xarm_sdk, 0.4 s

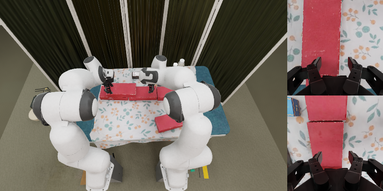R 541 -97 139, -1 18 -98, -100 -3 1, 60. L 527 201 153, 1 -24 -97, -100 -3 0, 59. Camera -142 -38 1136, 53 -1 -85, -1 -100 0
right.set_servo_cartesian([540.8, -96.8, 138.6, 179.6, 10.3, -88.6])
right.set_gripper_position(598)
left.set_servo_cartesian([527.4, 200.8, 152.6, -179.9, -13.8, -88.6])
left.set_gripper_position(593)

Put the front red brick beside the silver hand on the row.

right.set_servo_cartesian([492.2, -156.5, 151.7, 179.5, 12.0, -85.6])
left.set_servo_cartesian([468.0, 144.8, 154.3, -180.2, -11.9, -85.4])
